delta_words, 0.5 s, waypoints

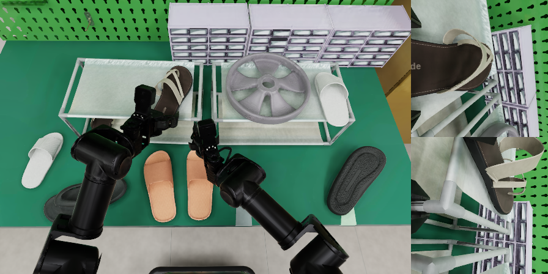R -16 829 473, -23 37 90, 97 -1 25, 12. L -128 747 492, 29 52 80, 94 -1 -33, 95. Camera 969, 1 89 46, 100 -1 0

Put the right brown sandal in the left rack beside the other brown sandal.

R right 0 tipaway 0 close 12 L right 1 down 14 away 10 tipleft 1 close 62
